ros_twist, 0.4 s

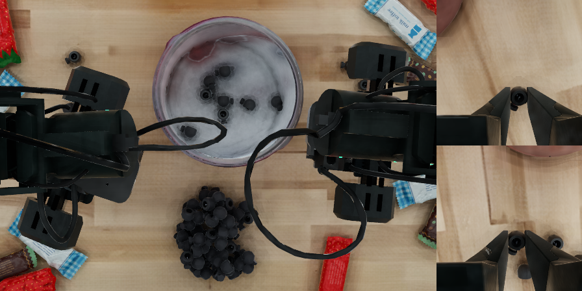R 26 -153 32, 3 25 -97, 99 -10 0, 13. L -7 130 37, -9 -25 -96, -94 33 1, 13. Camera 2 -1 713, 2 -1 -100, 0 -100 1

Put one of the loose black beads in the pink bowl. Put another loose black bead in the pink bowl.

right_twist: {linear: {x: 0.030, y: 0.072, z: 0.139}, angular: {x: 0.37, y: -0.02, z: 0.14}}
right_gripper: {position: 0.000}
left_twist: {linear: {x: 0.080, y: -0.127, z: 0.145}, angular: {x: -0.36, y: 0.06, z: 0.45}}
left_gripper: {position: 0.000}
